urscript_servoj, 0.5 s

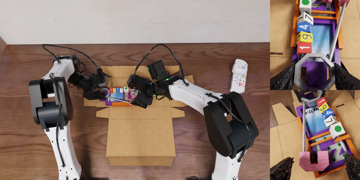R joints 29 114 76 -20 -30 -35, 378 46 80, 17 64 -75, 95 -30 -4, 72. L joints 6 133 100 -69 42 98, 412 195 47, -5 -66 -75, -100 -3 9, 52. Camera -13 41 818, 50 1 -87, 0 -100 -1
servoj([0.5058, 1.9854, 1.3217, -0.3499, -0.5201, -0.6159]) # right
rq_move(59) # right
servoj([0.1132, 2.3161, 1.7535, -1.2066, 0.7291, 1.7066]) # left
rq_move(113) # left

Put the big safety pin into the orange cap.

servoj([0.5247, 2.0348, 1.3070, -0.3157, -0.4942, -0.5854]) # right
rq_move(57) # right
rq_move(225) # left
